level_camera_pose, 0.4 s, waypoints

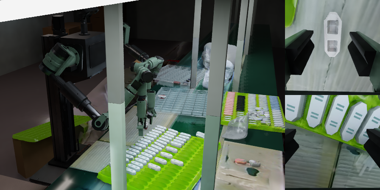R -1 762 1514, 1 100 0, -17 0 -99, 73. L 24 802 1726, -1 100 1, -99 -1 17, 42. Camera 846, 0 34 94, 100 0 0
R500691628501600500483500401073 L506701682499600501401499517042

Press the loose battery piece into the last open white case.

R501691636501600500484501401075 L528694679515597479402512486021
